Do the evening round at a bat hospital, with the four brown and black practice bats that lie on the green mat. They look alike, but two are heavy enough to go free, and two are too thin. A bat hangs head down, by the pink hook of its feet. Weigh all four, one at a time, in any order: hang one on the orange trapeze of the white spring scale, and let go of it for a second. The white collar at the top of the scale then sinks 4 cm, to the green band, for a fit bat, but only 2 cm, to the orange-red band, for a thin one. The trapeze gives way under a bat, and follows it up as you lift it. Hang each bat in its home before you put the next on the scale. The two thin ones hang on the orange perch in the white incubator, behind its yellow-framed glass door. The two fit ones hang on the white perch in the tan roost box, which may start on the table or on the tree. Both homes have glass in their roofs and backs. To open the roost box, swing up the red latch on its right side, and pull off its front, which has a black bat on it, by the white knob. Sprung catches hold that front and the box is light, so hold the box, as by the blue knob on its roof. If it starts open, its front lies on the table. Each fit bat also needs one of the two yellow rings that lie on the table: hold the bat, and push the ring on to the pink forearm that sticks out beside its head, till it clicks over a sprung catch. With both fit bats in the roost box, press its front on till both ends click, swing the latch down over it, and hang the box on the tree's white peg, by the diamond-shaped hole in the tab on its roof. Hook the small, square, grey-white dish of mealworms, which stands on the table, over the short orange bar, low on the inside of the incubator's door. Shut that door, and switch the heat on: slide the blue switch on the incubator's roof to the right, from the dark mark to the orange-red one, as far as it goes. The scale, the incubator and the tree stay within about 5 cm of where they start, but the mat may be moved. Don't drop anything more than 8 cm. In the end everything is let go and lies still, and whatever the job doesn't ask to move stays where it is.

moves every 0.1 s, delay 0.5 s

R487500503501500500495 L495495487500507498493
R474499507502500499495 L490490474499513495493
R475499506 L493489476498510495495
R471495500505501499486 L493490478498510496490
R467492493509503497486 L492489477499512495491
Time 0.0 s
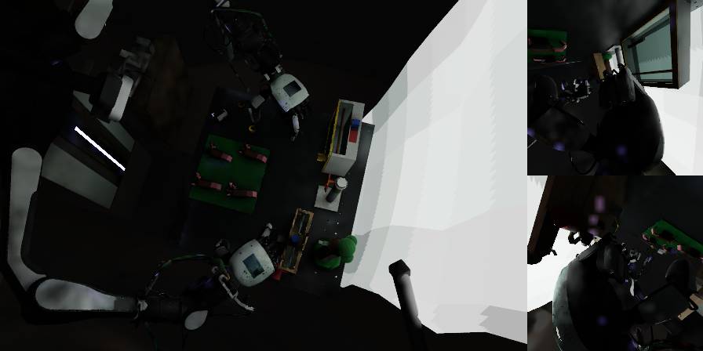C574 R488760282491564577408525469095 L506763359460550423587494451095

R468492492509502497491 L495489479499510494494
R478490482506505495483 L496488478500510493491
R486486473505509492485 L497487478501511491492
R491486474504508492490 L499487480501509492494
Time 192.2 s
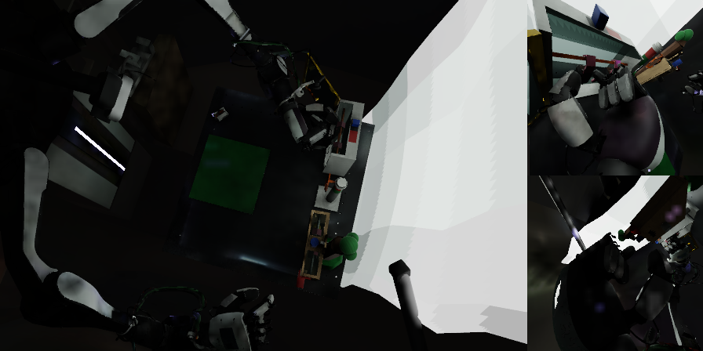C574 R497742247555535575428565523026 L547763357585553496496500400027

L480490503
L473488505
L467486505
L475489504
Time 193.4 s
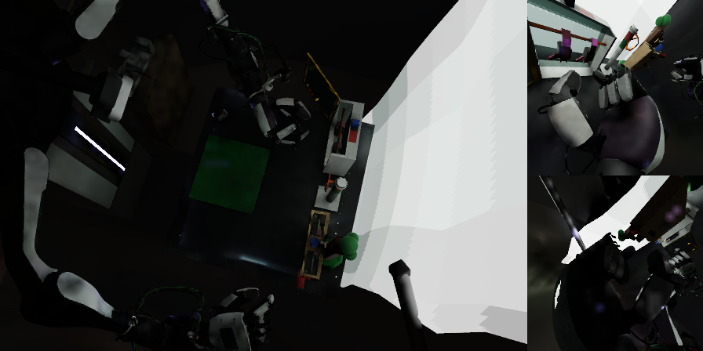C574 R497742247555535575428565523026 L525758359585552494492502400027

L466493508503512501508
L466492505503512503512
L465492502503512504511
L466491501503512503509
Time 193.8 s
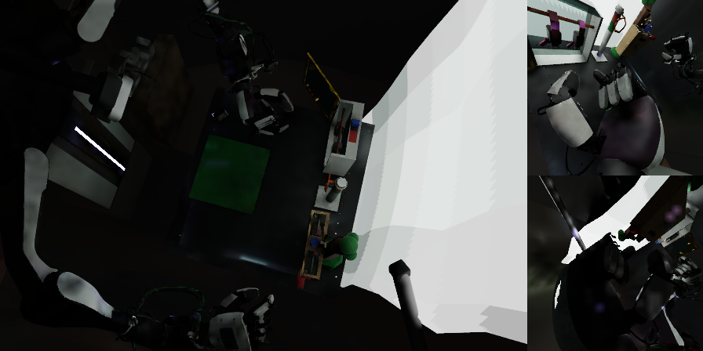C574 R497742247555535575428565523026 L512758364584552483476506403031

L465496502504512504511
L465500504505512505510
L471501504504511504508
L474507508503511505510
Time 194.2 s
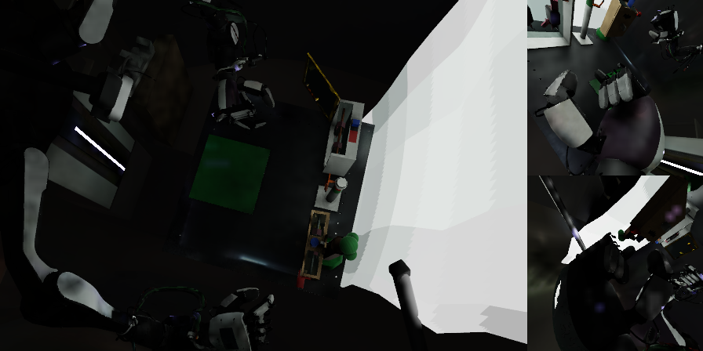C574 R497742247555535575428565523026 L497757366577557471459509409038

L475514512504512506509
L478516512504510506508
L483518514504509506508
L482522517504510507507
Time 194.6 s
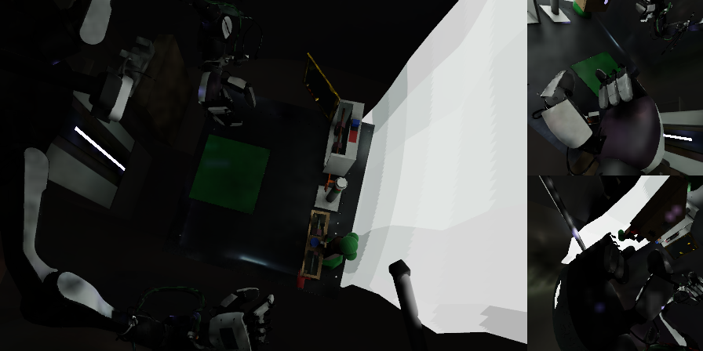C574 R497742247555535575428565523026 L483757367567563462443511418045

L483523518504509507506
L491516512502505505505
L492511511502504504505
L491510511502504504505
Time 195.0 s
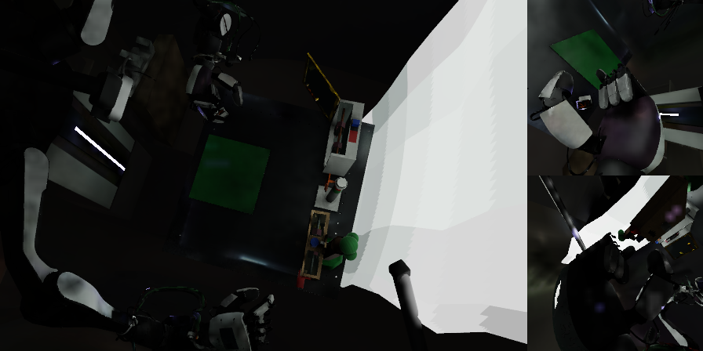C574 R497742247555535575428565523026 L474761370557569456432510427049

L491510512502504504505
L493508509501503504500
L495506507501503503500
L496505506501502502500
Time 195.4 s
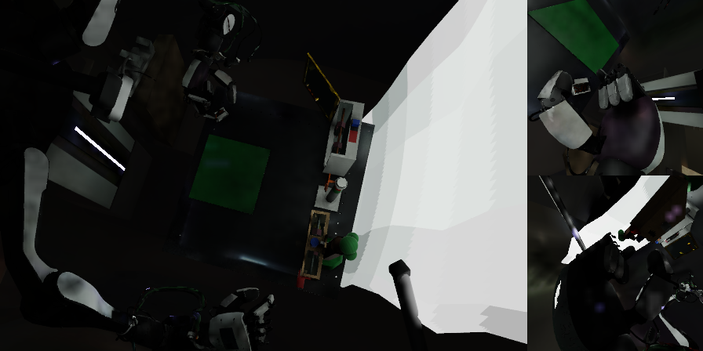C574 R497742247555535575428565523026 L467769376545576453423506436052

L497504506501502502500
L497504505
L497504505501502501500
L497504505501502502500
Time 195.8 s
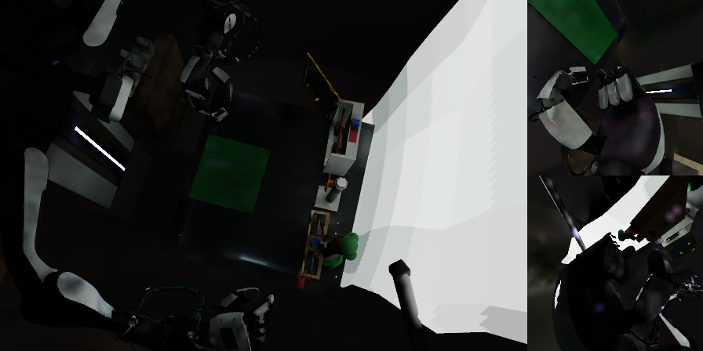C574 R497742247555535575428565523026 L464772380538580453420503440053

L499502503
hold
hold
hold
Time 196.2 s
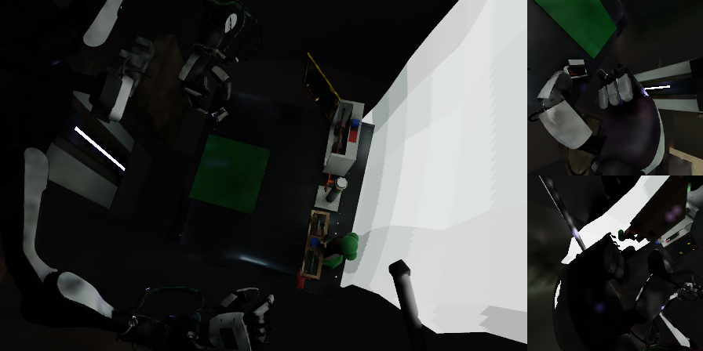C574 R497742247555535575428565523026 L462774382535581453418502443053

hold
L503507496
L505513493
L504512492
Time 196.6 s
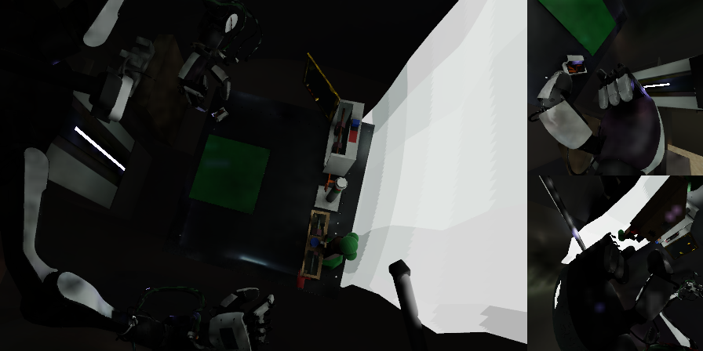C574 R497742247555535575428565523026 L461775383533582453417501444053

L503511492
L503510493
L503509493
L502506495
L502505496
L503506495
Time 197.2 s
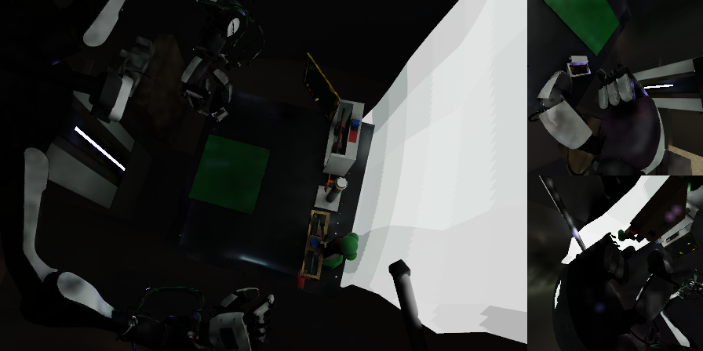C574 R497742247555535575428565523026 L462778382532582453417500444053

L503507495
L503506495
L502504496
L501501497500500500493
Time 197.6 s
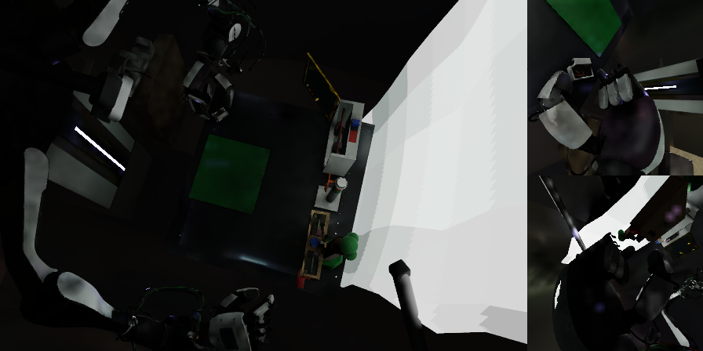C574 R497742247555535575428565523026 L463781380532582453417500444053

L501501498500500500493
L500501498500500500487
L500501498500500500487
L499500498500500500487
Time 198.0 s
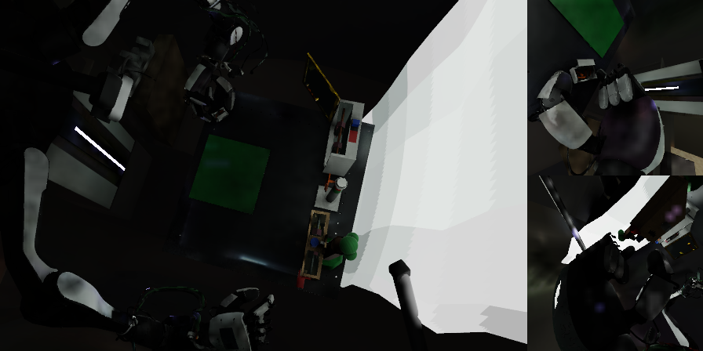C574 R497742247555535575428565523026 L464783379532582453417500444053

L499500498500500500487
L500500499500500500487
L501500499500500499493
L501500499500500499493
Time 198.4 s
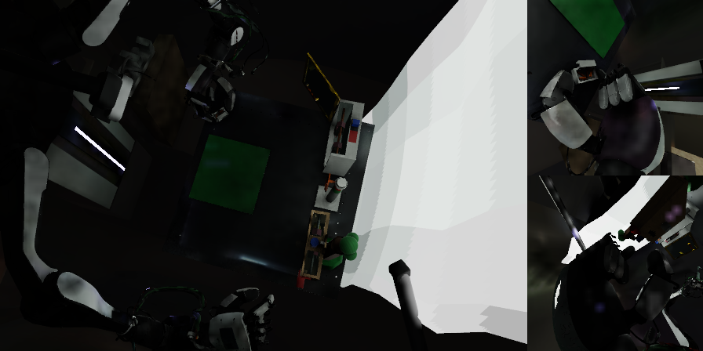C574 R497742247555535575428565523026 L464784379532582453417500444045

L501500499500500499493
hold
hold
hold
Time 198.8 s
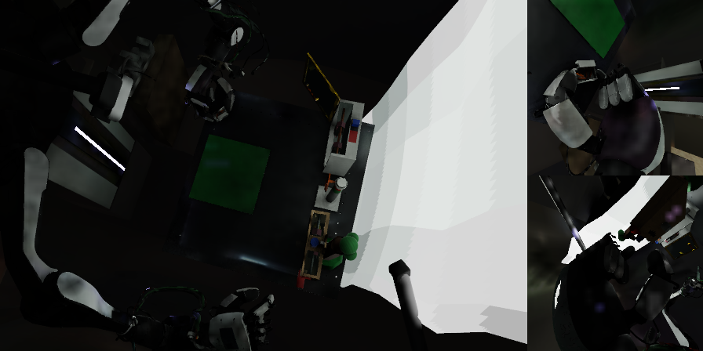C574 R497742247555535575428565523026 L464784379532583453417500444040

L501490499
L502479498
L514475493497494497490
L526475487494489494490
L519485490496492496490
L519490490496492496490
L527491488495488494490
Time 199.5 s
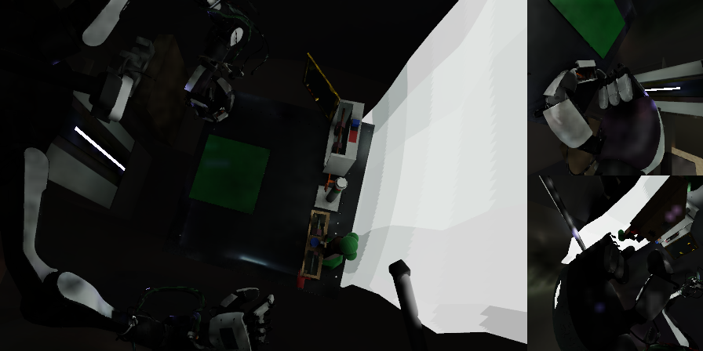C574 R497742247555535575428565523026 L464783378532583454417501444040

L524492489495489495490
L523492490495490496490
L528491490495487495490
L524492492496489496490
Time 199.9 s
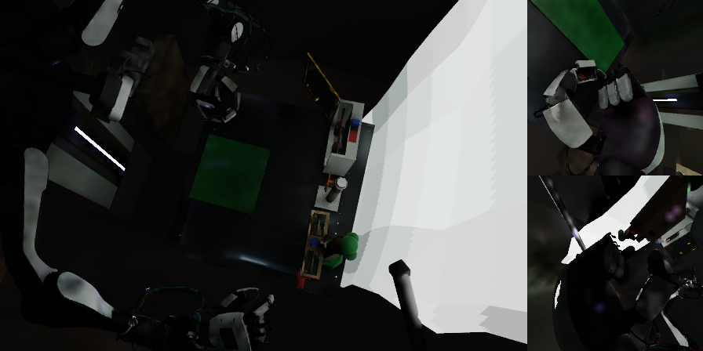C574 R497742247555535575428565523026 L471776375541579454424502435040

L523493494496489497490
L528491494495486496490
L522493495496489497490
L521494497497489497490
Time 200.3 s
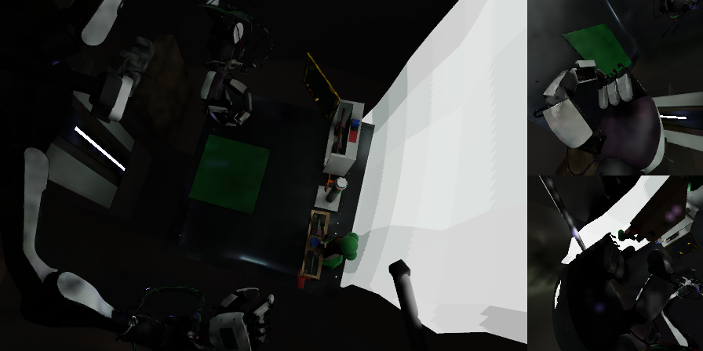C574 R497742247555535575428565523026 L483772371555572458436504423040

L528492499496485497490
L521494499497489498490
L519495501497489498490
L526494503497485498490
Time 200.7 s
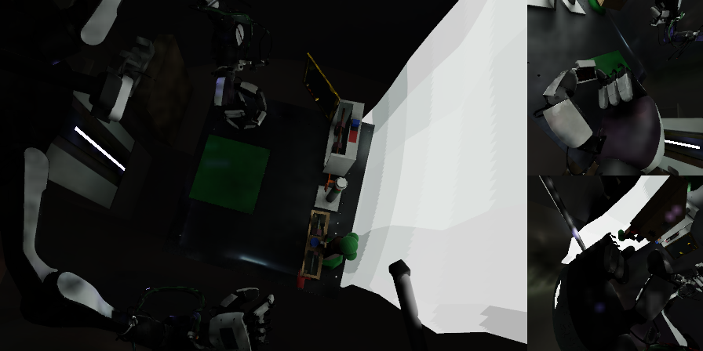C574 R497742247555535575428565523026 L494769370566567465451503413040

L530495506496481500490
L528495508496481500490
L524498509497481502490
L522501510497481503490
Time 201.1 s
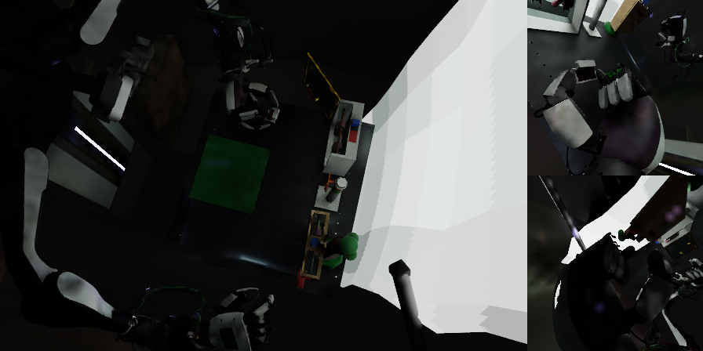C574 R497742247555535575428565523026 L503767370574563475467502406040

L519503511498482504490
L516505512498482505490
L512508512498483507490
L509510511497483508490
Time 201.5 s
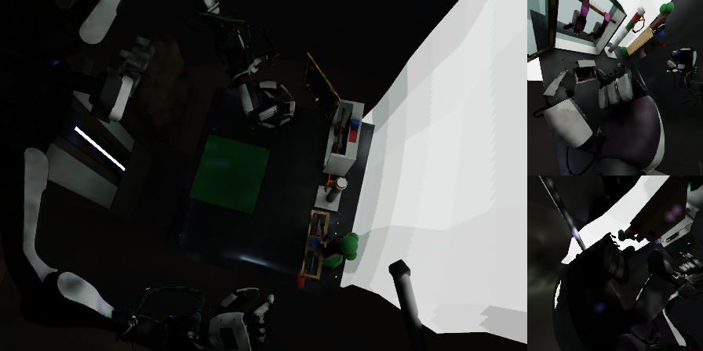C574 R497742247555535575428565523026 L515765374579562493493498400040

L504506505498490505490
L500507502498492505490
L500509504498491506490
L500509505498490507490
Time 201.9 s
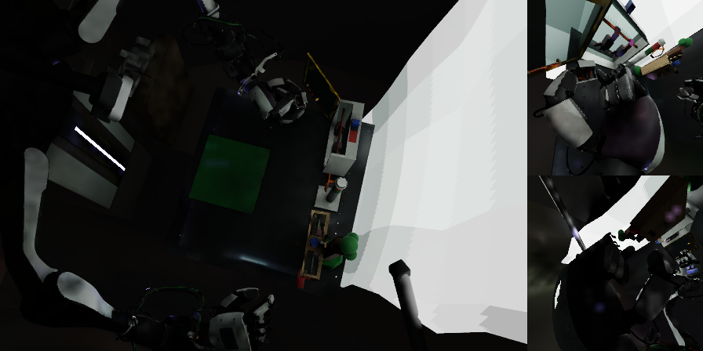C574 R497742247555535575428565523026 L523767380574566513520497402040

L500504501499495504490
L499503499498497503490
L498505500498496504490
L497506501498495505490
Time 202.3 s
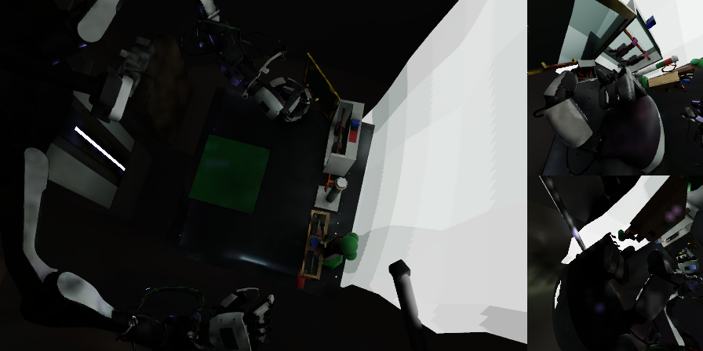C574 R497742247555535575428565523026 L525770384565572523536497407040

L497506501498495504490
L497505501499495504490
L498504500499496504490
L499501498
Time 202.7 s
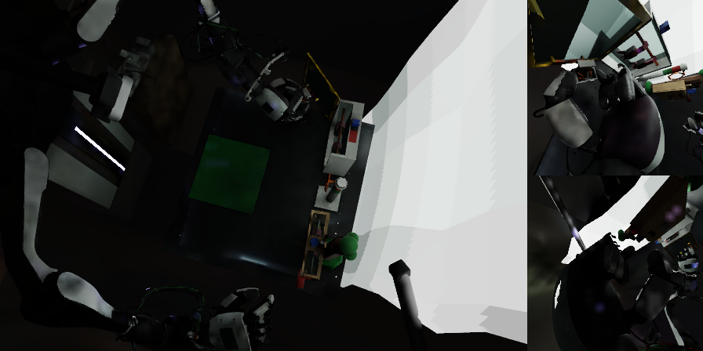C574 R497742247555535575428565523026 L525773386558577527544499410040

hold
hold
hold
hold
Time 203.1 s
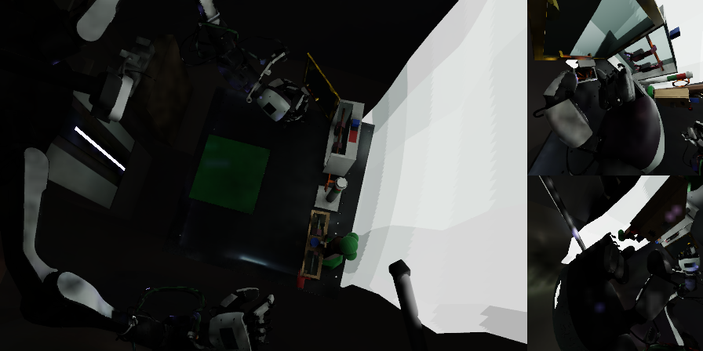C574 R497742247555535575428565523027 L524775387551581530551500414040

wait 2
L506500502
L511501505
L512500507
L511500507
L509501506
L507502505
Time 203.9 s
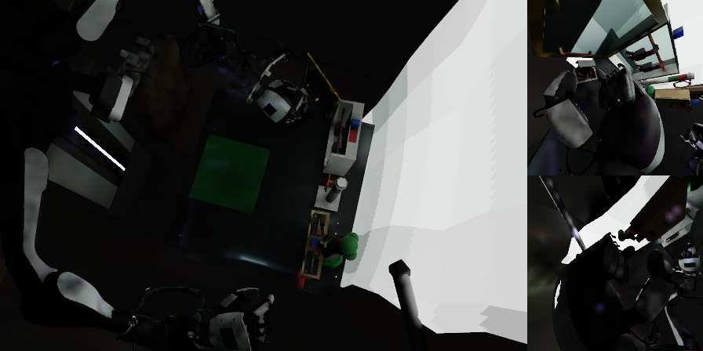C574 R497742247555535575428565523027 L523776386549582530551501414040

L505503503
L504504503
L503505503
L503505503
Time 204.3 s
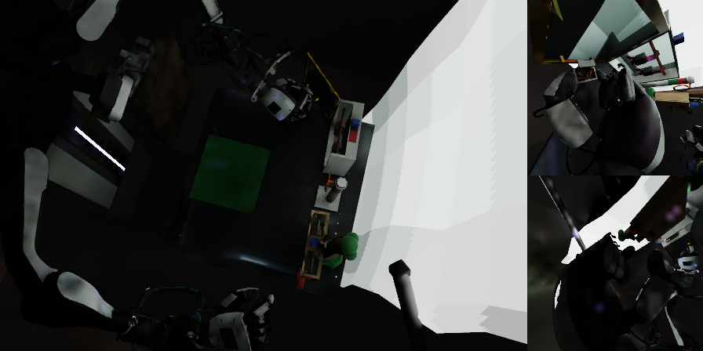C574 R497742247555535575428565523027 L526776388549582529551500414040

L502506503
L501506502
L501506503
L501506503
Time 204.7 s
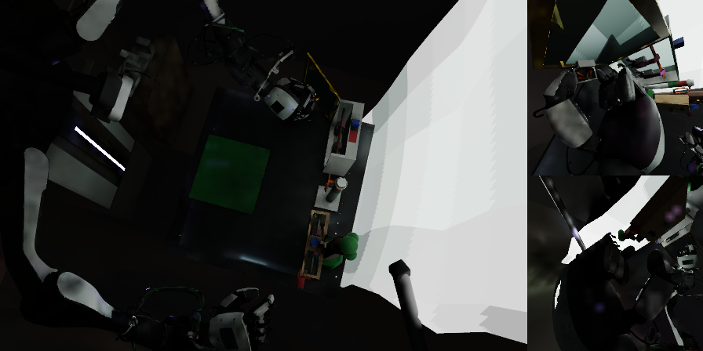C574 R497742247555535575428565523027 L529776388549582529551499414040

L501505503
L501503502
L501501502
L500501502
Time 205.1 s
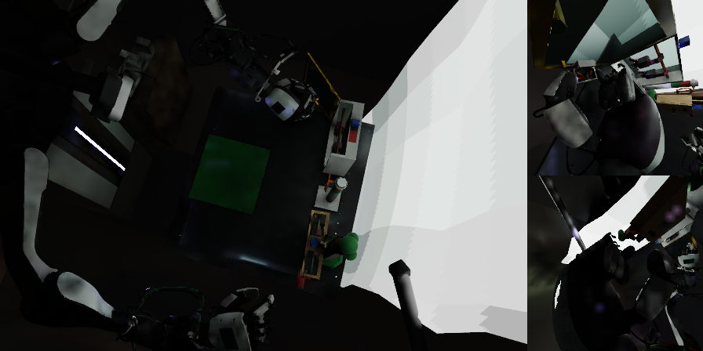C574 R497742247555535575428565523027 L529778388549582529551500414040

L501501502
L501501502
L500501502
L500500502
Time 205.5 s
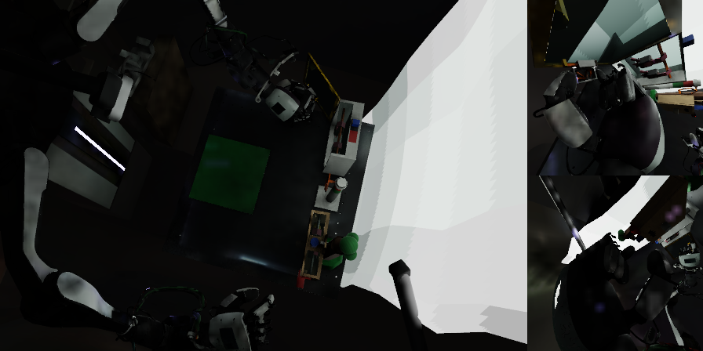C574 R497742247555535575428565523027 L529780389549582529551500414040

L500500502
L500501502
L501501502
L500501502
L500500502
L500500501500500500516
L500500499500500500516
L500500499501500500509
L500500500501500500507
L500500501500500500506
L500500501500500500505
L495492498
L489483495
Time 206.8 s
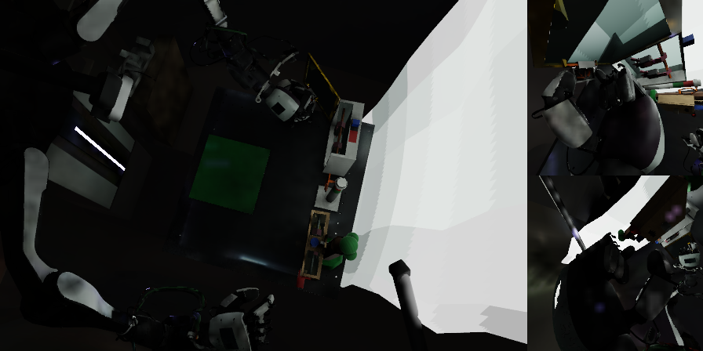C574 R497742247555535575428565523027 L530780389549582530551500414044

L487475493498504502496
L488470495498508504500
L493468501499512505493
L497469506499513506494
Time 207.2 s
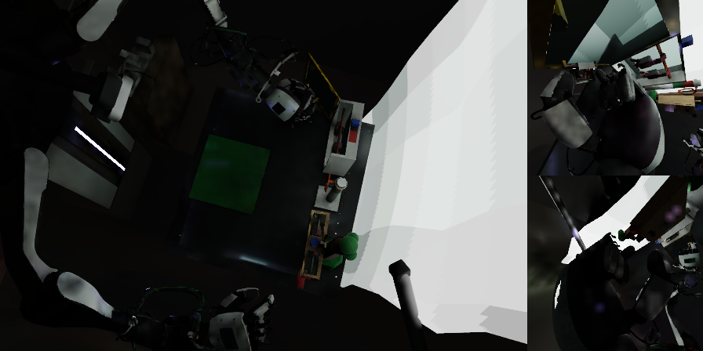C574 R497742247555535575428565523027 L529779388550582530551500414046

L501468511500514506488
L503467512500514505490
L506462514500513505487
L508459515499513506489
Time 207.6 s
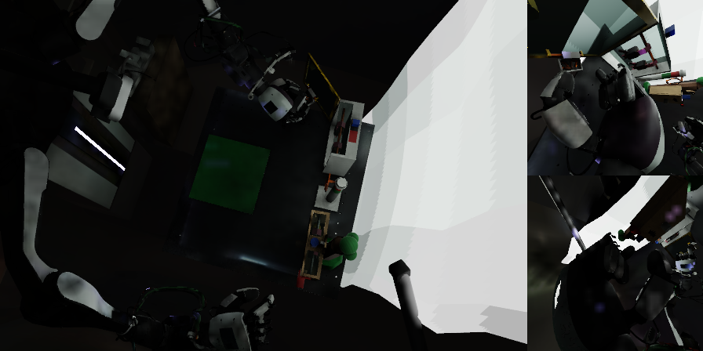C574 R497742247555535575428565523027 L524771383547585522543500410046

L510454515499511506487
L510452516499509507487
L513452516497506508487
L515454515496504509490
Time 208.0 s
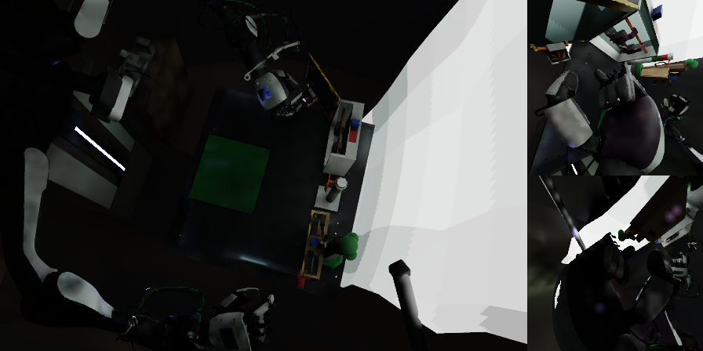C574 R497742247555535575428565523027 L520762383537592510522501403034

L524469519495496509492
L530481520495491508494
L526492518498491506500
L525497519498489506500
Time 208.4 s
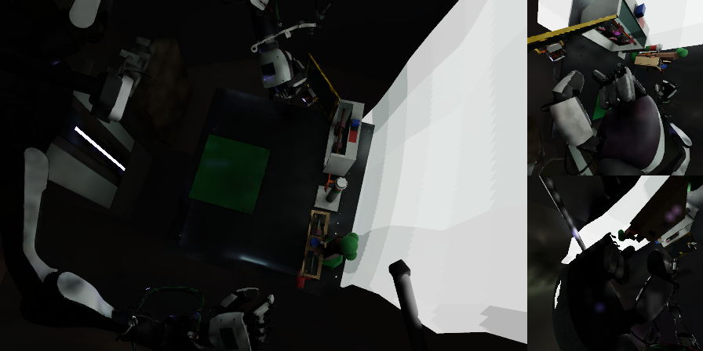C574 R497742247555535575428565523027 L520747387524597505507503400017

L527500521498487507500
L525501520499488506500
L524509519499487505500
L523517518499485505500
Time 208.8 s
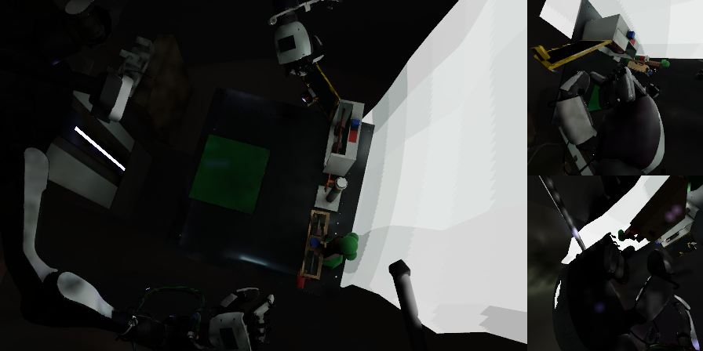C574 R497742247555535575428565523027 L529737395512599501513500401001

L516516515501489504500
L508521511503492502500
L502523503501493501500
L499526504503494502500
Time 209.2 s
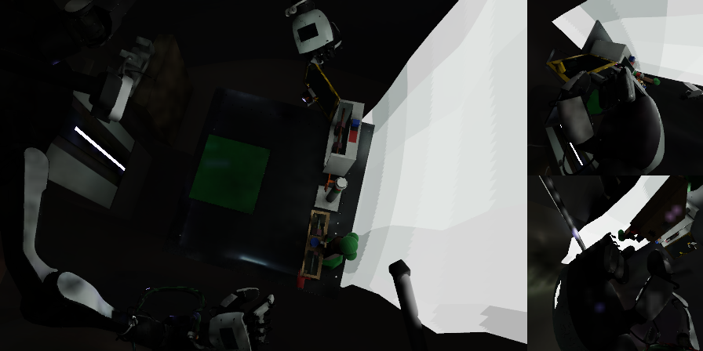C574 R497742247555535575428565523027 L537737403503600500528499404000

L498518505503496501500
L499515505502497501500
L499513503501497501500
L499514504502497501500
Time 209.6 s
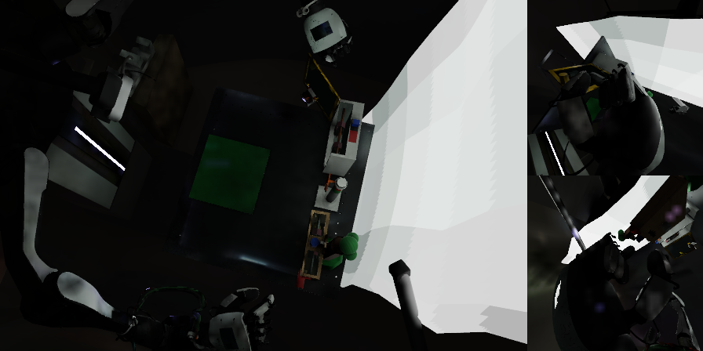C574 R497742247555535575428565523027 L543743406501600497542497409000

L499512503
L499511502501498501500
L499510503501497501500
L499510501
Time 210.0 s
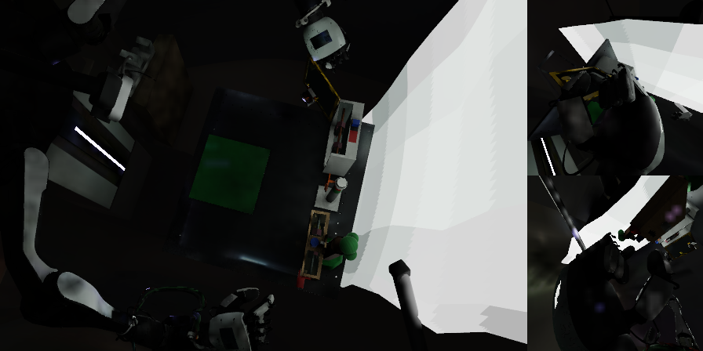C574 R497742247555535575428565523027 L543749406500600498546499411000

L499510501501498500500
L499507501
L498504501
L499502501
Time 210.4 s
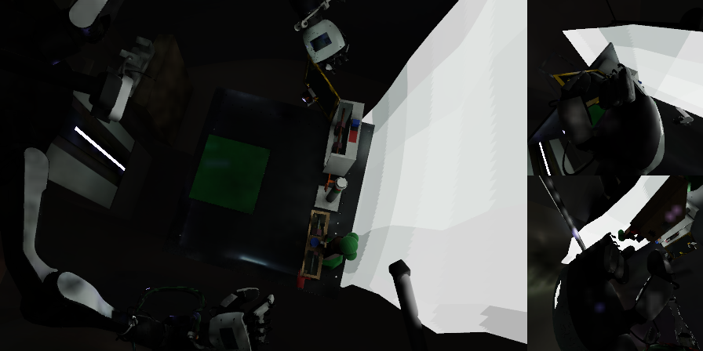C574 R497742247555535575428565523027 L543752407500600499549499413000

L500501502
L500501502
L500501502
L500501502
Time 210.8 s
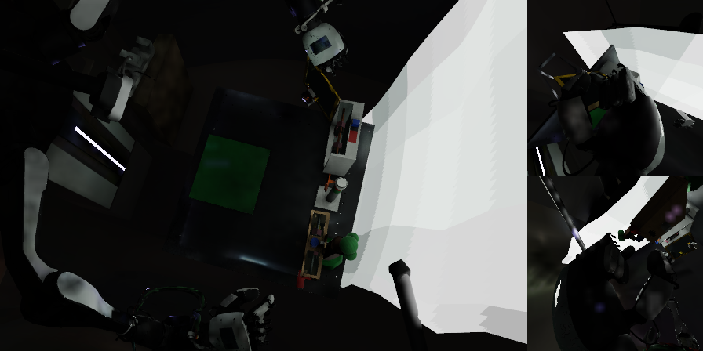C574 R497742247555535575428565523027 L543755407500600499550499414000

L500501502
L500501502
L500501502
L500501502
L499501502
hold
L495501499
L490501497
L486501495
L485501496
L479501495501502500500
L474501495502504499500
L467501491502507498500
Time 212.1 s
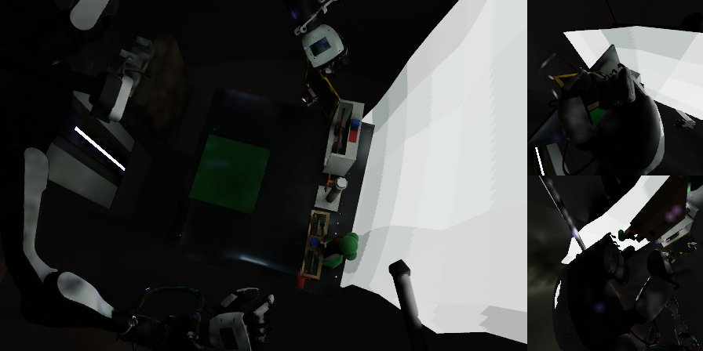C574 R497742247555535575428565523027 L542755406500600499551499414000

L464501488503508498500
L473501492502505500500
L476501487502505499500
L474501481502506497500
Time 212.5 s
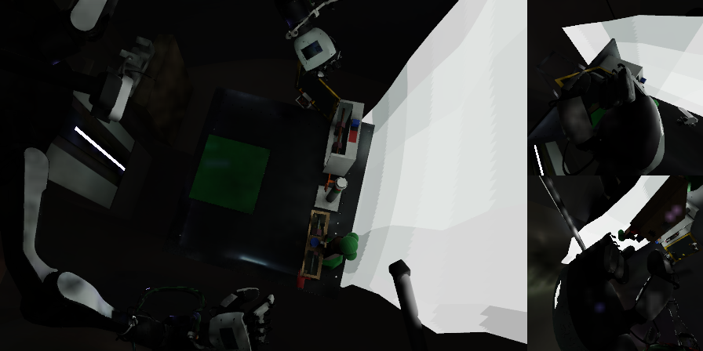C574 R497742247555535575428565523027 L537755403502600499550499413000

L479501484501505499500
L479502479501506500500
L481501473501506498500
L485500477500505498500
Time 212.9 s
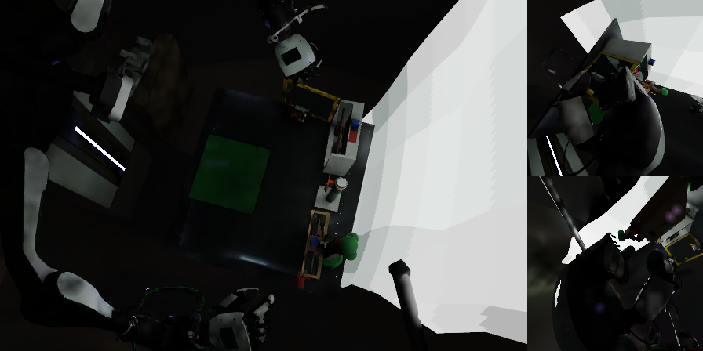C574 R497742247555535575428565523027 L526755399505600502542500409000

L487500474500505498500
L489500469501506498500
L491500474500505499500
L493500469499505498500
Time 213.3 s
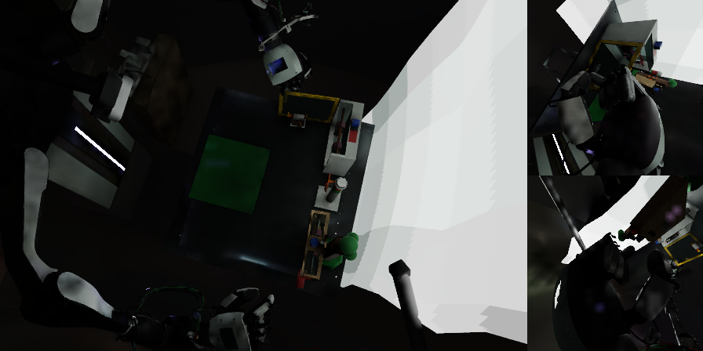C574 R497742247555535575428565523027 L519756393508600504536501407000

L496501465500505498500
L497501472500505498500
L500500468500506498500
L504501465500505499500
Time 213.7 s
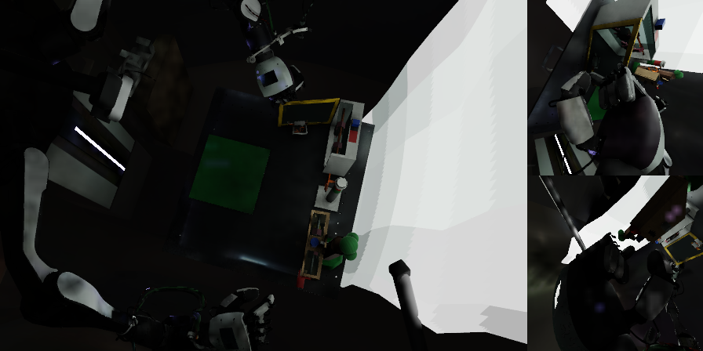C574 R497742247555535575428565523027 L515756383511599505530501405000

L505499471499504498500
L508500470499505498500
L512501467500505498500
L512500476500503498500
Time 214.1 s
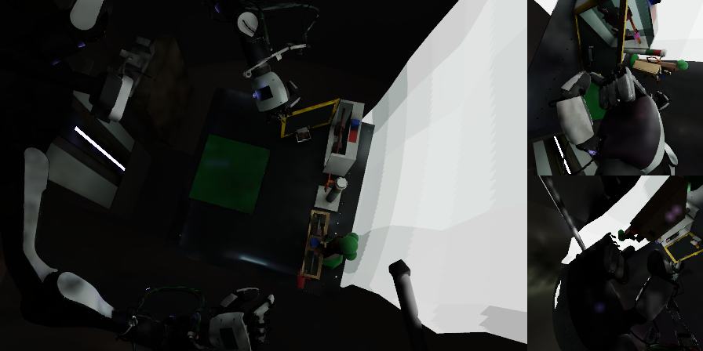C574 R497742247555535575428565523027 L513756373514599505524501403000

L514500473500504498500
L518500470500505498500
L516500479500503498500
L514500480500503498500
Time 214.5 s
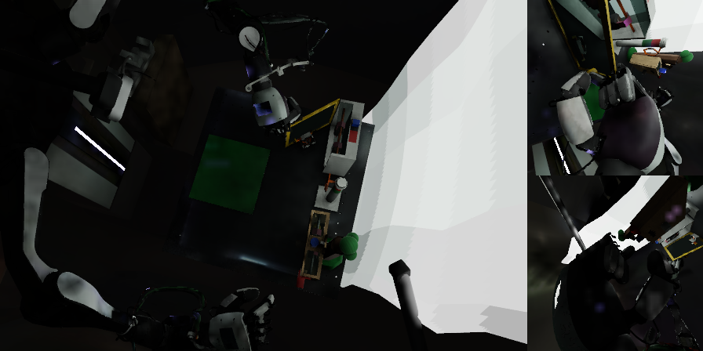C574 R497742247555535575428565523027 L515756362516599503518501402000

L516500480500504498500
L520500482500504498500
L519500483500504498500
L518500485500503499500
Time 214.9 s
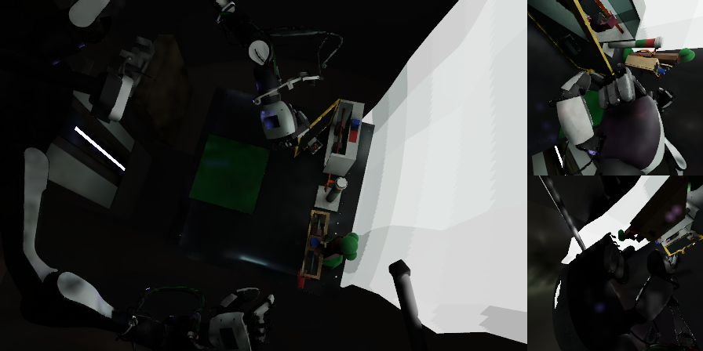C574 R497742247555535575428565523027 L521756353519598503513500401000

L518500486500503499500
L515500488500503499500
L512500491500502499500
L510500493
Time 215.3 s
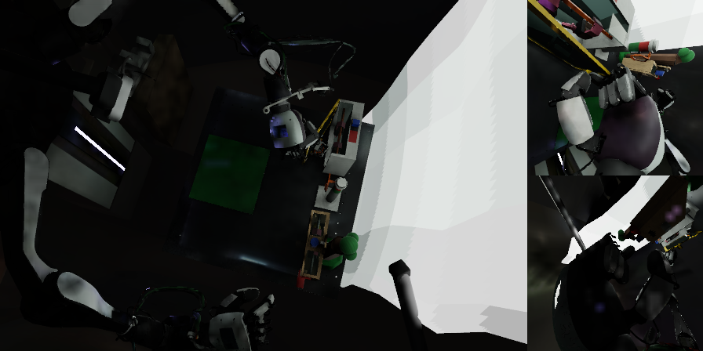C574 R497742247555535575428565523027 L527756347522598502508501400000

L509500494500502499500
L509500495
L509500496499502499500
L506499497
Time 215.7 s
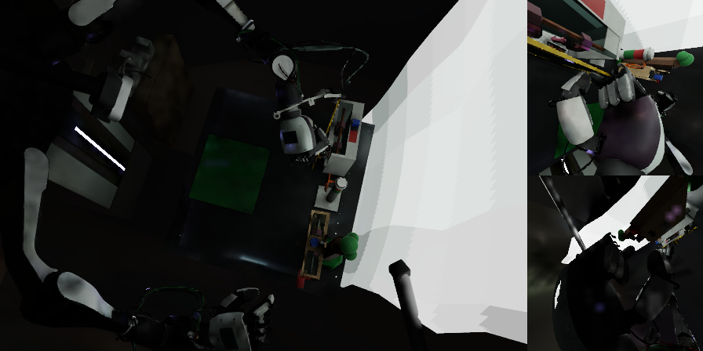C574 R497742247555535575428565523027 L533756343524597502504501400000

L503500499
L498501501
L494500502
L493500502
